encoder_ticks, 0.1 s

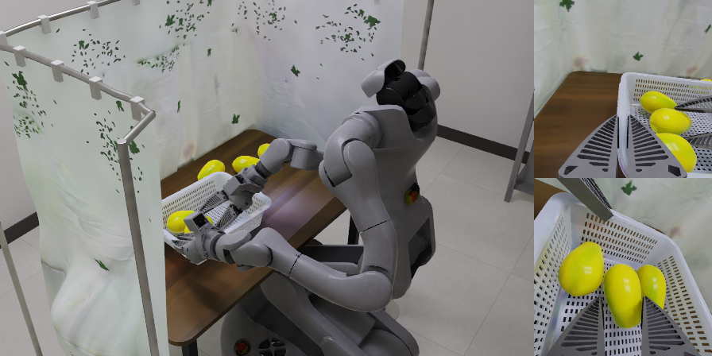R joints -59 -8 -54 -119 -53 -57 55, 459 187 53, 48 54 -69, 87 -19 45, 65. L joints 117 17 -37 -142 -37 43 -18, 430 344 103, 86 -20 -48, -16 -98 13, 14. Camera -551 1284 1235, 48 -67 -56, -81 -58 0
1374,1951,1435,695,1444,1403,2677,65,3380,2247,1628,436,1632,2532,1839,14

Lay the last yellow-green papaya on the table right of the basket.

1376,1956,1438,707,1451,1412,2669,65,3380,2247,1628,436,1632,2532,1839,7
